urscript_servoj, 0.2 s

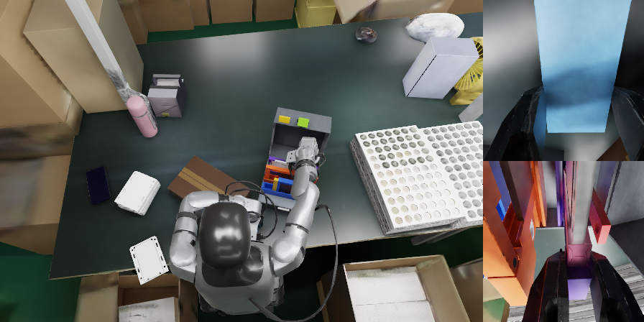R joints -94 -42 120 66 34 14 73, 358 -306 113, -4 -29 -96, 96 -29 5, 16. L joints -86 12 -97 8 17 -10 -68, 182 -58 17, -4 1 -100, 19 98 0, 48. Camera -131 -30 1120, 47 0 -88, -5 -100 -2
servoj([-1.6400, -0.7370, 2.0982, 1.1598, 0.6005, 0.2377, 1.2692]) # right
rq_move(205) # right
servoj([-1.4956, 0.2069, -1.6870, 0.1354, 0.2892, -0.1701, -1.1892]) # left
rq_move(101) # left

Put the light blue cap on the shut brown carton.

servoj([-1.6324, -0.7256, 2.1001, 1.1841, 0.6002, 0.2248, 1.2837]) # right
rq_move(166) # right
servoj([-1.5286, 0.2305, -1.6566, 0.0838, 0.2435, -0.1561, -1.2296]) # left
rq_move(128) # left
